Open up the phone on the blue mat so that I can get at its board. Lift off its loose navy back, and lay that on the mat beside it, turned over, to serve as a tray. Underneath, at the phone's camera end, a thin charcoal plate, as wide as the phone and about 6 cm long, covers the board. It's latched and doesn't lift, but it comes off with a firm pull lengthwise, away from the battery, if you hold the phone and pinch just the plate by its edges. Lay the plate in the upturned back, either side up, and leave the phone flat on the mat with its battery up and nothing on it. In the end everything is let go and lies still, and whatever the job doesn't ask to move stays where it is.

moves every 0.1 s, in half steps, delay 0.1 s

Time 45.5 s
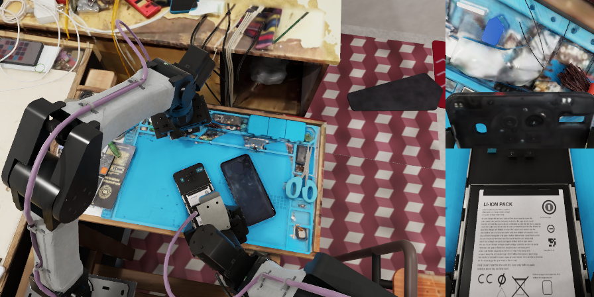C568 R490697285467568566590502543076 L477690337495598517595499532074

R503494499
R503482499 L501496498500506500490
R503472499 L502492496500510500490
R502462505503502499490 L503480495497524501490
R497454514505506503490 L504470493495538502490
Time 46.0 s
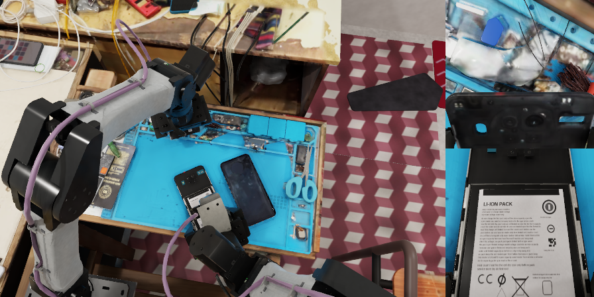C568 R491697283468571563590501544076 L477690337495598517596500529074

R489454530509508504490 L510460489495548502490
R483456547513512506490 L518452487494556499490
R479464556514512507490 L528454480494558499490
R476470562516512508490 L537454476495560497490
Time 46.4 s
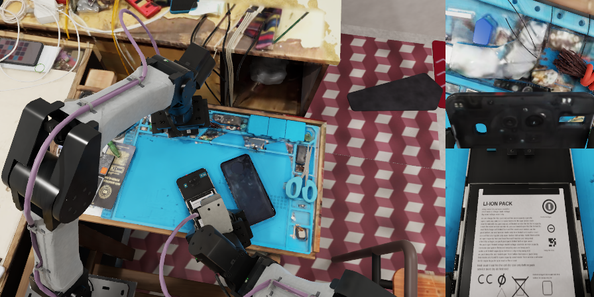C568 R492696282471573561590500543076 L477687336495599514600504507074

R478478558518510509490 L540456473495560497490
R480480553519510512490 L544458470496558496490
R482478549519510512490 L538460477496548494490
R500500500500500500490 L500500500500500500490
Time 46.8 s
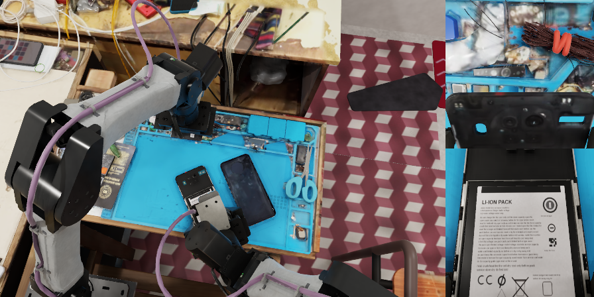C568 R491697283471574561591500542076 L481686332497599511598506481074

R500500500 L500500500500500500490
R500490500
R504490502
R503490504
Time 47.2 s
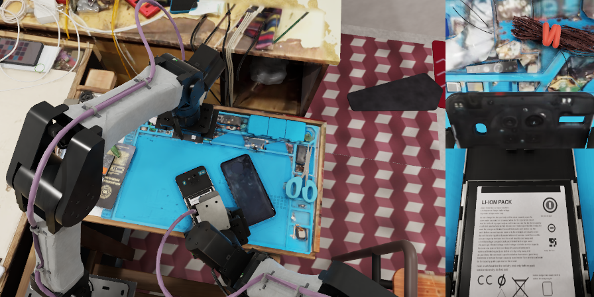C568 R491697283472574560591500542076 L481686332496599511598506481074

R501490507
R500490509
R500490509
R483474521508502506490 L502498496
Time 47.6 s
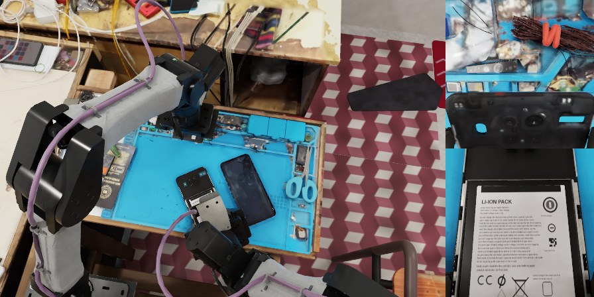C568 R492697283472575560591500542076 L481686332496599511598506481074

R463458533511502510490 L504498497500504500490
R448444546514502516490 L505494494498508499490
R435430559519502521490 L508490493498512499490
R439432570521504521490 L512488493498514499490
